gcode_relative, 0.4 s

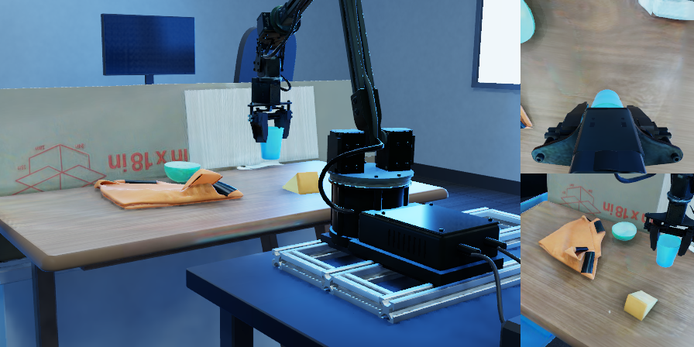R 361 -108 83, 1 0 -100, 19 -98 0, 43. Camera -547 520 218, 82 -55 -18, -56 -83 1

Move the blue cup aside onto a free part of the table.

G91 G1 X24.4 Y-52.4 Z-3.7 A0.1 B-0.2 C-6.1 S36.5
